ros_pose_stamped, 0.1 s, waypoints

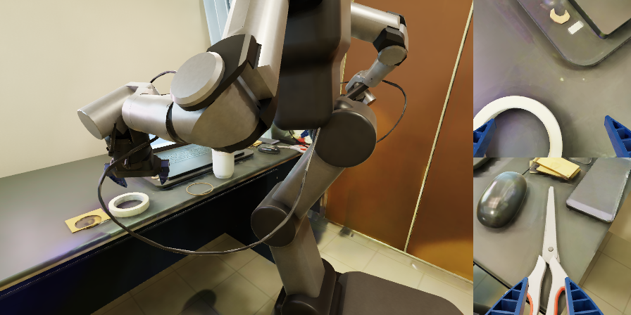R 43 -439 67, 73 20 -65, 26 -97 0, 31. L 334 254 62, 33 -44 -84, -80 -60 0, 93. Camera -188 720 378, 42 -84 -35, -90 -44 0
right_pose: {position: {x: 0.0431, y: -0.4393, z: 0.0670}, orientation: {x: -0.901, y: -0.119, z: -0.413, w: 0.056}}
right_gripper: {position: 0.0310}
left_pose: {position: {x: 0.3336, y: 0.2537, z: 0.0619}, orientation: {x: 0.858, y: -0.429, z: 0.254, w: 0.127}}
left_gripper: {position: 0.0932}

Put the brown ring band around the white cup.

right_pose: {position: {x: 0.0432, y: -0.4390, z: 0.0670}, orientation: {x: -0.901, y: -0.120, z: -0.413, w: 0.056}}
right_gripper: {position: 0.0319}
left_pose: {position: {x: 0.2932, y: 0.2002, z: 0.0619}, orientation: {x: 0.859, y: -0.445, z: 0.227, w: 0.115}}
left_gripper: {position: 0.0926}
